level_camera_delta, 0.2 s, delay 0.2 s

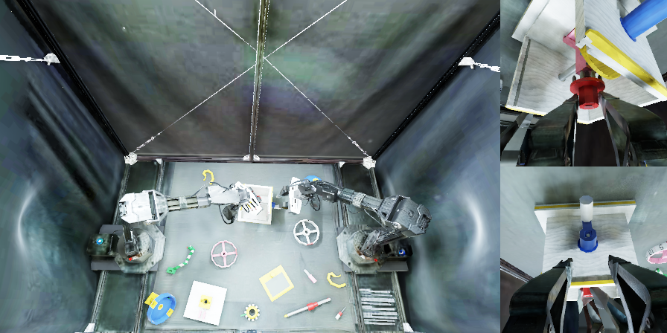R 162 1125 411, -51 86 4, -11 -2 -99, 35. L 66 1115 420, 38 88 29, -63 1 78, 19. Camera 1236, 3 89 46, 100 -3 0

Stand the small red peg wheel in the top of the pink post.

R500500500500500500501 L500505500500500500487
